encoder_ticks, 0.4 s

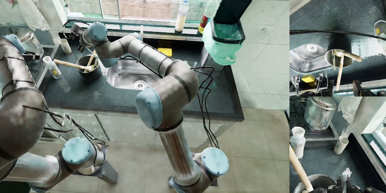R joints 131 -54 69 -152 -84 148, 570 405 293, 48 55 -68, 87 -36 33, 7. L joints 132 -95 104 -109 -134 66, 398 579 354, 55 -44 -71, 52 85 -13, 36. Camera -167 6 968, 52 2 -85, 7 -100 2
3536,1437,2834,317,1088,3729,7,3544,973,3226,812,523,2798,36

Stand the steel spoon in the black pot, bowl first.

3583,1628,2614,286,1047,3839,0,3544,973,3226,812,523,2798,36
